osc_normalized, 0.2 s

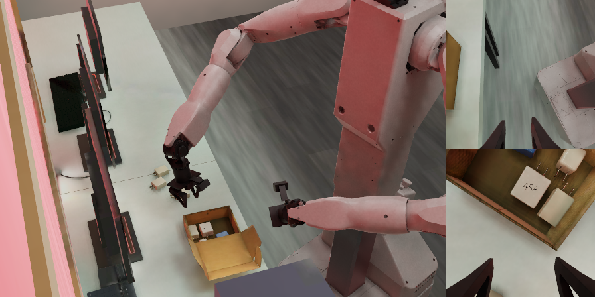R 555 -319 103, -5 27 -96, 98 19 0, 58. L 387 -53 132, -28 -60 -75, -91 41 1, 23. Base. Head -44 60. Camera 1360 851 1548, -48 -59 -65, -78 63 0

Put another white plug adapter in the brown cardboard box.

[0.002, -0.126, 0.029, -0.022, -0.029, 0.231, -0.31, 0.000, 0.000, 0.000, 0.000, 0.000, 0.000, 0.46, 0.000, 0.000, 0.000, 0.000, 0.000]
